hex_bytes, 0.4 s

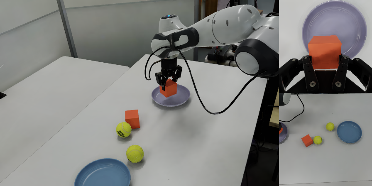R 84 666 1054, -2 100 0, 87 2 49, 57. Camera 760, -5 55 84, 100 9 0

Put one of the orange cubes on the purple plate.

8F48CD99380A7FE7FFCF7
